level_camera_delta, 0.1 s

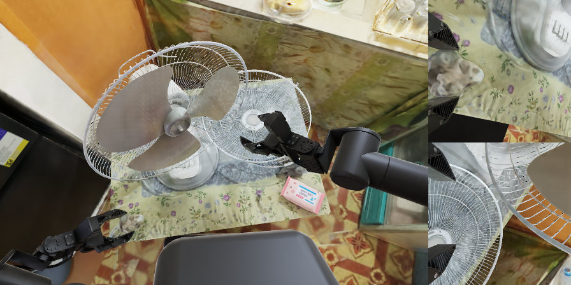R 122 708 321, -51 63 59, 66 -16 74, 87. L -293 850 23, 57 77 30, 48 -1 -88, 67. Camera 898, 0 94 35, 100 0 0

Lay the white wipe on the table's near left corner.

R491494489503500504499 L496510499500500500478
